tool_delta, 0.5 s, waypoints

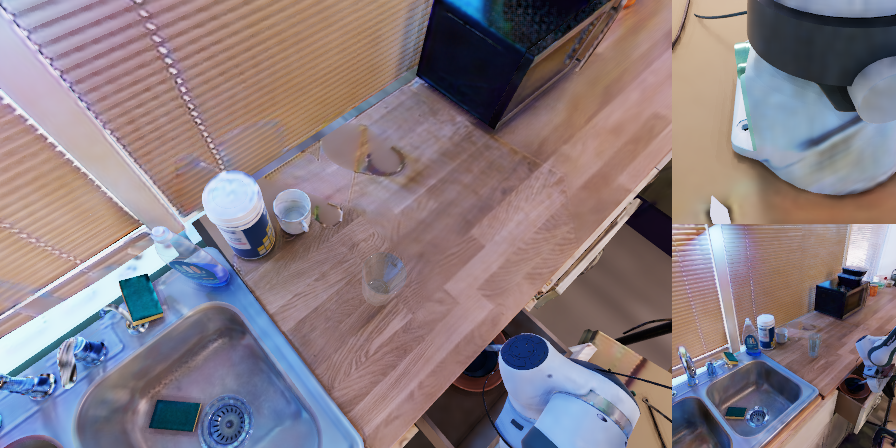R 436 842 -84, 44 77 -47, -76 3 -65, 22. Camera 1025, 0 90 44, 100 0 0

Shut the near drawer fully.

R472500474500487501551
